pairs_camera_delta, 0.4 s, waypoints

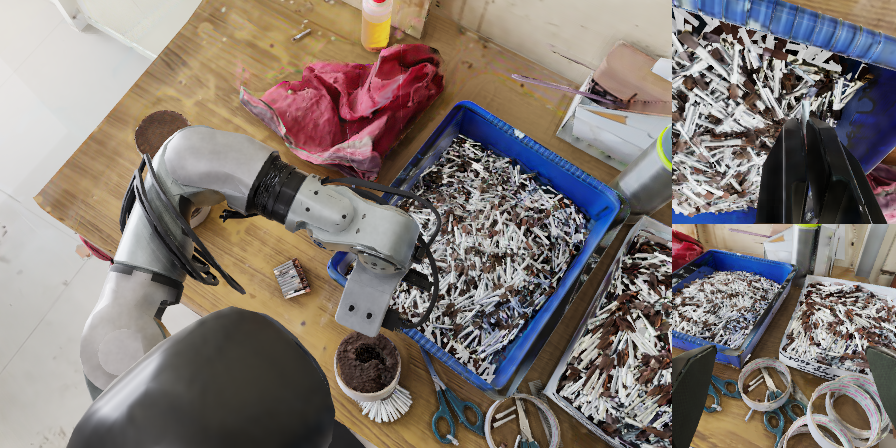R 215 280 466, 30 -77 56, 95 28 -12, 82. L 62 48 706, 8 21 97, -91 -37 16, 3. Camera 756, -2 -34 -94

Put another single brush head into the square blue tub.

R: position x=+0 y=+0 z=+0 | L: position x=+4 y=+11 z=+27 rotation rx=+0.7 ry=-0.4 rz=-0.3 grip=-3
